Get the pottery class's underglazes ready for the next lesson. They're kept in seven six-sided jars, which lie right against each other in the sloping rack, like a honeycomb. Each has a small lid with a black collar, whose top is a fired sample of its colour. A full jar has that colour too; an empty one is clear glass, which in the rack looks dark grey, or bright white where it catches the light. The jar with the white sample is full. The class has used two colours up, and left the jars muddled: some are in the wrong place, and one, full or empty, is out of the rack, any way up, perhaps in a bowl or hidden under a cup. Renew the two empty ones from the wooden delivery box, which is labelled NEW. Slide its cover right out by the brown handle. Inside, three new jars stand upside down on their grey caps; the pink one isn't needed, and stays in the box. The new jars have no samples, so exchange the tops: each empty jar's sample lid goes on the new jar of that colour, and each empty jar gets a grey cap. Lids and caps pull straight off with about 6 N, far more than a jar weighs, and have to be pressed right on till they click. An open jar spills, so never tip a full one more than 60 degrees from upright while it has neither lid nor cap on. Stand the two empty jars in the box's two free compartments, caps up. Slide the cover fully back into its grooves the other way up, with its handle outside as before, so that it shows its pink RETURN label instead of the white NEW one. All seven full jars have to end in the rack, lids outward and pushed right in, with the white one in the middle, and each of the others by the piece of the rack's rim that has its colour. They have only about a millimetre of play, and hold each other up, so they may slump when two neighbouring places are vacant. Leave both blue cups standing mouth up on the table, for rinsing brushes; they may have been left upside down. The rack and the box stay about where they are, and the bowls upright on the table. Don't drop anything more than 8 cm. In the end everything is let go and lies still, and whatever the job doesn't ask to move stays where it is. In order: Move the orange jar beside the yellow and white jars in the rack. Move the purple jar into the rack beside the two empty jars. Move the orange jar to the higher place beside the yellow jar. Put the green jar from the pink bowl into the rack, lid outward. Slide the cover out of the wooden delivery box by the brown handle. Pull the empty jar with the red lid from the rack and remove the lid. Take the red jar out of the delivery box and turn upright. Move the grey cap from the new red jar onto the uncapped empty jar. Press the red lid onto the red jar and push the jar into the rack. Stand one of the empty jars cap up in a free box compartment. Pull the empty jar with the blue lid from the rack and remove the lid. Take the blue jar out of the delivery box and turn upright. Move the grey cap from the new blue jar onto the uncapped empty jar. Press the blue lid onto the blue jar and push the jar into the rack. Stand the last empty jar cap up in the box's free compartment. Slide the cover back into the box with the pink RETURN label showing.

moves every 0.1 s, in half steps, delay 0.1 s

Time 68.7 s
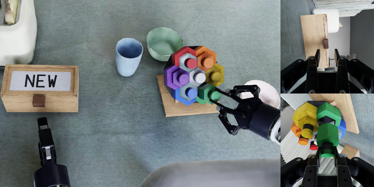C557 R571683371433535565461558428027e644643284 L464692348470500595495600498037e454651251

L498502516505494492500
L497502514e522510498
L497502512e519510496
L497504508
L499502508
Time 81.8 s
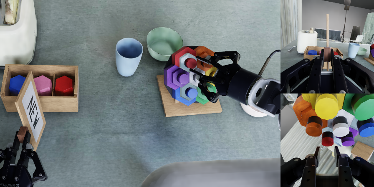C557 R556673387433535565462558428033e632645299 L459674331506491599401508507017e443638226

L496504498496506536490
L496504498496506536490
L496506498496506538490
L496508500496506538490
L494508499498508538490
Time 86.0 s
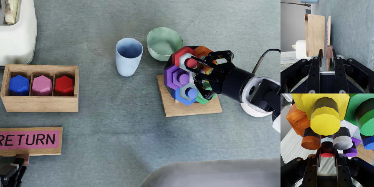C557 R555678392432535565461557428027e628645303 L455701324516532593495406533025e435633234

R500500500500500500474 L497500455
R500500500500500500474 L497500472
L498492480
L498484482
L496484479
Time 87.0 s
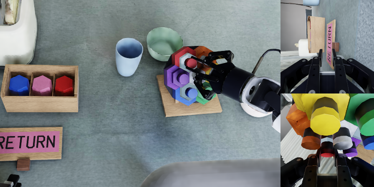C557 R555678392432535565461557428027e628645303 L455697313516532593495406533025e432627228

L498490496
L498488496
L498490496
L498494498e503496490
Le505500490
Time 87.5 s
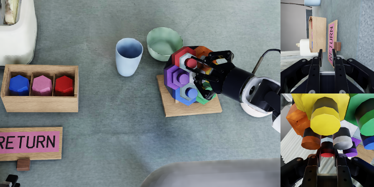C557 R555678392432535565461557428027e628645303 L454695313516532593495406533025e431625228

hold
hold
hold
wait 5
R501486488 L521502512495500493539
R505472474 L541504527490498485539
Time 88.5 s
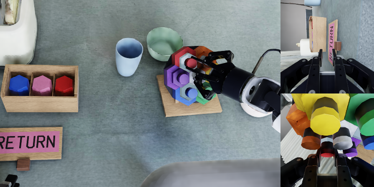C557 R555678391432535565461557428027e628645302 L455695313516533593495406534030e432625227

R507466469 L556498538488498477527
R507470471 L560498541485498474508
R506478479 L547496533490500481500
R509470473 L547496533490498479500
R510458463 L556500536483498474500
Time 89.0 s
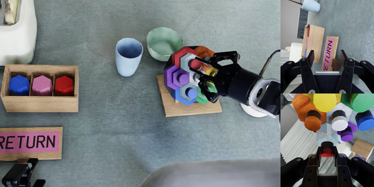C557 R556670385432535565461557428027e633645298 L467696321521541589477414545063e433629231

R509468471 L545494531490500481500
R496474465488498497490 L541492533490498481500
R485472452475496493490 L553500534481496472500
R488474466486496497490 L539494528490498481500
R474494477486496497490e479510504 L535494526492500483500
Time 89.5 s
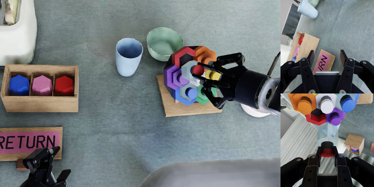C557 R554663375432544559464550421027e637643296 L479696328529548583460427556063e435634236

R455514469475496493490e461518512 L543500527484498476500
R455506473482496498490 L537494528490498481500
R454512479484496498490 L533496526490498483500
R448528476478496496490 L537500526486498480500
R444526478478496496490 L537498528488498481500
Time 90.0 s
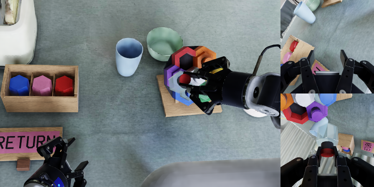C557 R545667368433557548468537413027e630646299 L489696334536551578447443563063e438638241

R448532480480496496490 L535500528488498481500
R444538482478496496490 L535502528488498479500
R444540480478496496490 L535500528488498481500
R447540484478496496490 L535500528486498480500
R451548485476496495490 L535502530486496478500
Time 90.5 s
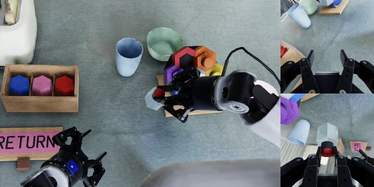C557 R531677363435568534472520406027e617649304 L499696340545553572437461568063e443644247

R451548487478496496490 L533502530488496479500e532524524
R459554488478496496490 L539506532486498476500
R469554491480496496490 L539510534484498476500
R480542496486498497490 L531506531488498483500
R490526499492498499490 L525508527490498485500
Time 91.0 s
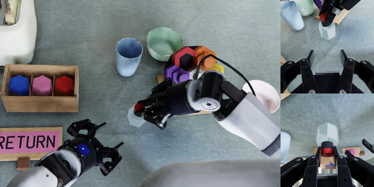C557 R522691360438576518475503403027e606649307 L508698346555552566431484570063e450649254

R496518500 L523510525492498485500
R498516500 L520510522493498487500
R498512498 L516508518493498489500
R498508498 L511506513495498493500
R500510498 L509504511
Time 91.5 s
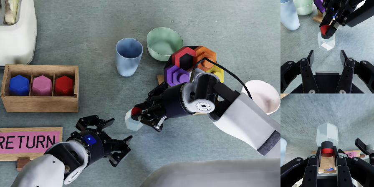C557 R521695360438576516476501403027e604649308 L514700351560550563429497570063e455652260

R500510498 L507506509
R500510498 L505506509498500498500
R498508498 L505506507
R498508498 L505506507
R498508498 L507506507
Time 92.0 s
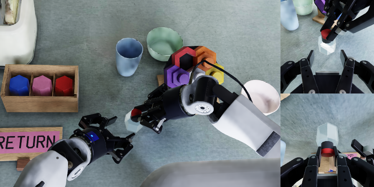C557 R521697360438576516476501403027e604649308 L515701353560550563428499570063e457652262

R500506498 L505504507
L504502504
hold
hold
hold
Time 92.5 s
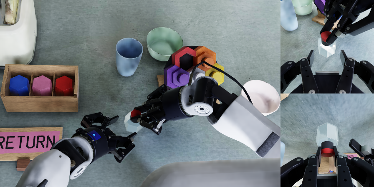C557 R521698360437576516476501403027e603649308 L516702354560550563428499570063e458653263

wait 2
L507508509498502500500
L514516518496502498500
L518514522
L518514520
L518512518
L518512518
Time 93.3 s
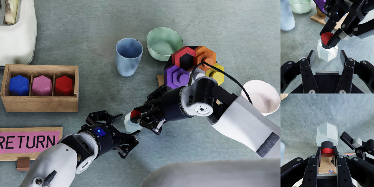C557 R521698359437576516476501403027e603649308 L520706358561550561429501570063e462654268

L516510516
L517510514
L509506509500502500460
L504502504500502500460
L500500502500500500460
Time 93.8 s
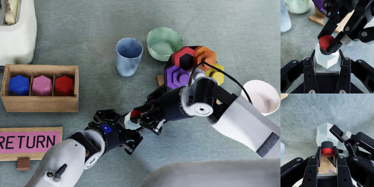C557 R521698359437576516476501403027e603649308 L523708361562550561429501571049e465654272

L498500500500500500460
L498500500500500500460
L498500500500500500460
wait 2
R500492500
R500482502
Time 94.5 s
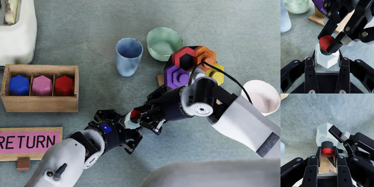C557 R521698359437576516476501403027e603649308 L523708361562550561430501571047e465654272

R498474502
R496472502 L496504500
R498476502 L496504500
R502486504
R500486504
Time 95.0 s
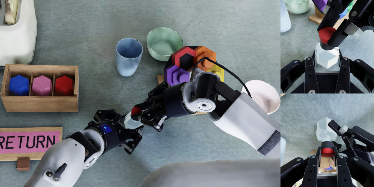C557 R521693359437576515477500403027e604649308 L523708361562550561430501571047e465654272

R500486502
R500486502
R500488504
R500488504
R500486504
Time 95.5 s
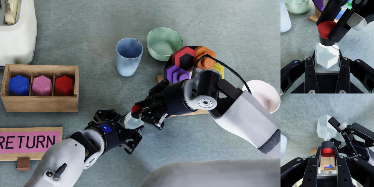C557 R521691359437577515477500403027e605649308 L523708361562550561430501571047e465654272

R500490502
R500496502e505494509
Re505494509
hold
hold
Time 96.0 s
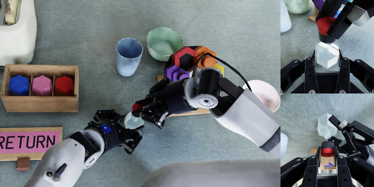C557 R521690359437576516476500403027e606648309 L523708361562550561430501571047e465654272

hold
R519482496500504500490 L500500500500500500518
R537466492500506500490 L500500500500500500518
R559474490500510500490 L491488491500500500515
R570486487502514500490 L480474482
